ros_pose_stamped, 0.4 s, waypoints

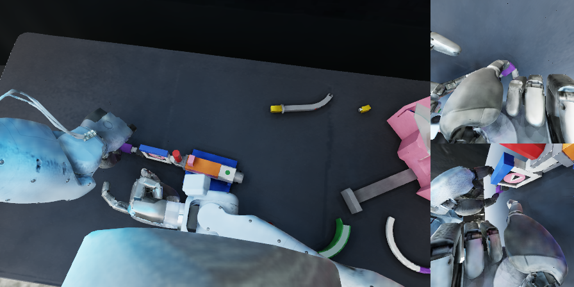R 369 181 57, 80 58 -17, 44 -75 -49, 73, tips -63 -51 200, -62 -135 201, -27 -76 98, -7 -80 92, 11 -87 83. L 444 216 29, 6 20 -98, 99 -17 3, 15, tips -44 85 193, -45 109 194, -22 76 100, -3 78 94, 16 85 83. Camera 201 -15 773, 33 2 -94, 5 -100 0
right_pose: {position: {x: 0.3690, y: 0.1814, z: 0.0568}, orientation: {x: -0.763, y: -0.037, z: -0.542, w: 0.351}}
right_gripper: {position: 0.0727}
right_thumb: {thumb_x: -0.0631, thumb_y: -0.0509, thumb_z: 0.2004}
right_index: {index_x: -0.0622, index_y: -0.1354, index_z: 0.2013}
right_middle: {middle_x: -0.0273, middle_y: -0.0756, middle_z: 0.0981}
right_ring: {ring_x: -0.0071, ring_y: -0.0798, ring_z: 0.0923}
right_little: {little_x: 0.0106, little_y: -0.0874, little_z: 0.0834}
left_pose: {position: {x: 0.4437, y: 0.2158, z: 0.0291}, orientation: {x: -0.758, y: -0.643, z: -0.090, w: 0.056}}
left_gripper: {position: 0.0146}
left_thumb: {thumb_x: -0.0439, thumb_y: 0.0848, thumb_z: 0.1934}
left_index: {index_x: -0.0447, index_y: 0.1088, index_z: 0.1943}
left_middle: {middle_x: -0.0221, middle_y: 0.0758, middle_z: 0.0996}
left_ring: {ring_x: -0.0027, ring_y: 0.0778, ring_z: 0.0945}
left_little: {little_x: 0.0158, little_y: 0.0847, little_z: 0.0834}

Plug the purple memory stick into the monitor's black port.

right_pose: {position: {x: 0.3691, y: 0.1813, z: 0.0568}, orientation: {x: -0.763, y: -0.038, z: -0.543, w: 0.350}}
right_gripper: {position: 0.0752}
right_thumb: {thumb_x: -0.0630, thumb_y: -0.0512, thumb_z: 0.2005}
right_index: {index_x: -0.0620, index_y: -0.1350, index_z: 0.2014}
left_pose: {position: {x: 0.4426, y: 0.2102, z: 0.0295}, orientation: {x: -0.759, y: -0.642, z: -0.093, w: 0.055}}
left_gripper: {position: 0.0000}
